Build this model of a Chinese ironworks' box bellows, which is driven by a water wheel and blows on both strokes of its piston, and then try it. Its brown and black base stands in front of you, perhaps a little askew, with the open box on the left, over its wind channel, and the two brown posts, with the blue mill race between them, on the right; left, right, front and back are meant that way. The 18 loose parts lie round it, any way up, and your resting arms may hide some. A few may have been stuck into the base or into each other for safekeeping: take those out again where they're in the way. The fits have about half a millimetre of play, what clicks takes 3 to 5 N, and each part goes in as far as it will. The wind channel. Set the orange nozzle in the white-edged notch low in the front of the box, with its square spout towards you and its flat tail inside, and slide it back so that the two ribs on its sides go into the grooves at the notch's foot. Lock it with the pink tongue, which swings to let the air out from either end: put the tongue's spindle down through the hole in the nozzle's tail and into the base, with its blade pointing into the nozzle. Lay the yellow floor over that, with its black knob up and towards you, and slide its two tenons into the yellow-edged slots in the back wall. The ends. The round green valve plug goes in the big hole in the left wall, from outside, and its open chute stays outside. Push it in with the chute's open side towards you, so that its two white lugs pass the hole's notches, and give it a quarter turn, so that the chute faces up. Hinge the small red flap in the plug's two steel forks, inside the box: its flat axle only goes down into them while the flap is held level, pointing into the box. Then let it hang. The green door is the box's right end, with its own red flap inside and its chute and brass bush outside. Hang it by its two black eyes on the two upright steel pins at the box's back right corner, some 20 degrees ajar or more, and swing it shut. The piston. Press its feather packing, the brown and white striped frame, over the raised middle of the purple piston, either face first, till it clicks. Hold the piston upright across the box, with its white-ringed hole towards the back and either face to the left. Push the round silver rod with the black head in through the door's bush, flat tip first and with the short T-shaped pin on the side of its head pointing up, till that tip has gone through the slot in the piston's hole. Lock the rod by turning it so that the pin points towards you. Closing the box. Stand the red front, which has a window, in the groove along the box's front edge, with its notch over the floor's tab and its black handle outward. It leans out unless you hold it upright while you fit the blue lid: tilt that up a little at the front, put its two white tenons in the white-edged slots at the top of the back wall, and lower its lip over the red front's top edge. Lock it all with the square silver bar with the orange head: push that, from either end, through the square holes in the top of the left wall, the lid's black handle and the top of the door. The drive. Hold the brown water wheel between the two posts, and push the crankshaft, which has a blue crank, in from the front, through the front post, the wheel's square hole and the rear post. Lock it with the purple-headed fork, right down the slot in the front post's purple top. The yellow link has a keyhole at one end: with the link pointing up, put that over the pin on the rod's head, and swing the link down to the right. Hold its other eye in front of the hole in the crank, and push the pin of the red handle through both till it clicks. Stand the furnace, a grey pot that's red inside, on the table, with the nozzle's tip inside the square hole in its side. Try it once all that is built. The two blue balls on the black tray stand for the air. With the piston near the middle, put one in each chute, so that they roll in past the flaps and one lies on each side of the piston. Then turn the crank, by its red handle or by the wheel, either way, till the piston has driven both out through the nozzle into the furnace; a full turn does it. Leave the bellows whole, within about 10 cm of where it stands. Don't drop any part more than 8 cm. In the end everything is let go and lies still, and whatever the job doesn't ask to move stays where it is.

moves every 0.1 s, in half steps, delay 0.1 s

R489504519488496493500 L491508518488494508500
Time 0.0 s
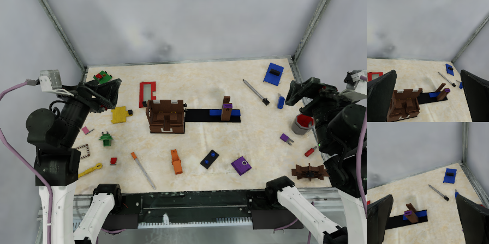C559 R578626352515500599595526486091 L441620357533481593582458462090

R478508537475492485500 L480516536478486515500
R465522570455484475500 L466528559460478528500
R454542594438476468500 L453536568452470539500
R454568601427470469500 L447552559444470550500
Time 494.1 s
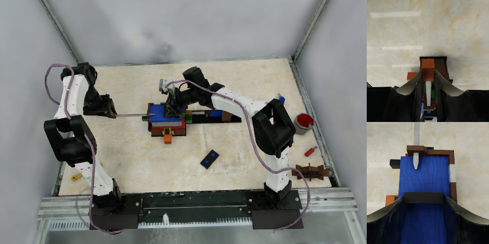C559 R471702383411545502501497600050 L418705380502600502501498600014

R503502501501510493490
R503502501501510493490
R503500501501510493490 L512500501
R503502501501510493490 L522500500
R503502501501510493490 L531500500
R503502501501510493490 L534500501
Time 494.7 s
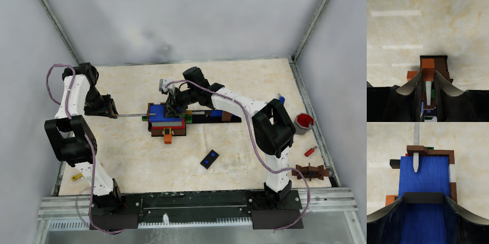C559 R471702383411545502501497600050 L421705380503600501500499600014

R503500501501510493490 L531498500
R503502501501510493490 L527498500
R503500501501510493490 L525498501
R503502501501510493490 L525498501
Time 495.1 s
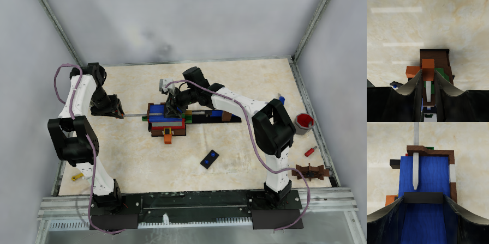C559 R471702383411545503501497600050 L427705380504600501500499600014

R503502501501510493490 L525498501
R503500501501510493490 L525498501
R503502501501510493490 L532498502
R503502501501510493490 L541498502
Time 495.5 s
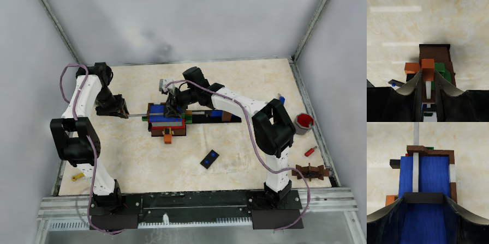C559 R471702383411545503501497600050 L432705380504600501500499600014

R503500501501510493490 L528498502
R503502501501510493490 L527498500
R503502501501510493490 L522498500501500502490
R503502501501510493490 L522498500
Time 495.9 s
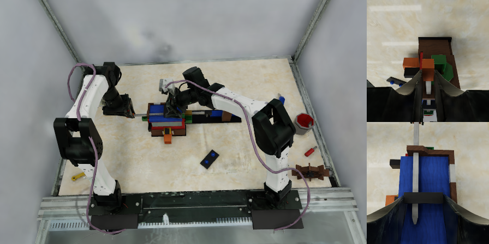C559 R471702383411545503501497600050 L438705380504600501500499600014

R503502501501510493490 L516498501
R503500501501510493490 L514498502
R503502501501510493490 L512498503
R503502501501510493490 L513500505
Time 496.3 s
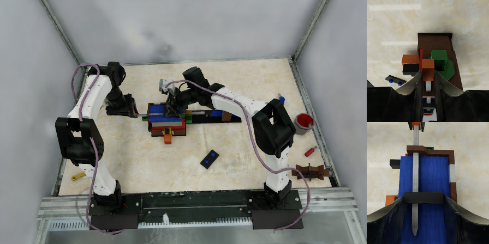C559 R471702383411545503501497600050 L441705380504600501500499600014

R503502501501510493490 L515500504
R503502501501510493490 L517500503
R503500501501510493490 L514500502
R503502501501508493490 L512500503
